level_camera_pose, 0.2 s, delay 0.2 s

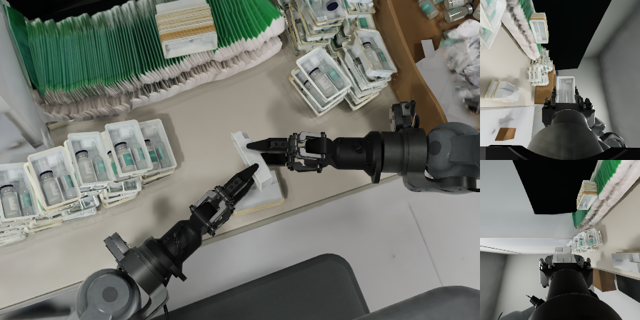R 20 1102 306, -100 3 2, 3 100 3, 74. L 19 1103 272, 72 -4 69, -3 -100 -2, 60. Camera 1336, 0 97 26, 100 0 0
R505776326400503502503600503074 L505776318572496569497400498060

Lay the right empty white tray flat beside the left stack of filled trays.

R509776326400503502503600502075 L503776316572496569497400498057
